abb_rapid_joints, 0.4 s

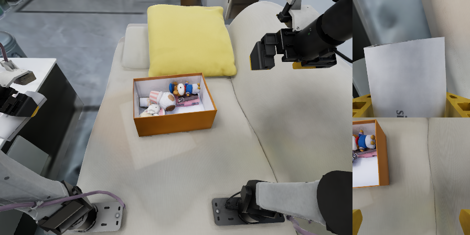R joints -12 77 99 -85 -7 -12, 271 -267 316, 48 2 -88, 3 -100 -1, 94. L joints 42 98 87 -74 14 60, 271 422 161, 21 -11 -97, -32 -95 4, 54. Camera -51 -7 556, 58 -4 -81, -4 -100 2
T_ROB_R: MoveAbsJ [-12.2,76.6,99.5,-85.2,-6.7,-11.8], vmax, fine, tool0;
T_ROB_R: g_MoveTo 94.0;
T_ROB_L: MoveAbsJ [41.7,98.0,86.7,-73.8,13.5,60.0], vmax, fine, tool0;
T_ROB_L: g_MoveTo 54.1;

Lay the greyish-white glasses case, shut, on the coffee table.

T_ROB_L: MoveAbsJ [48.4,106.0,92.6,-73.1,13.1,60.3], vmax, fine, tool0;
T_ROB_L: g_MoveTo 47.8;
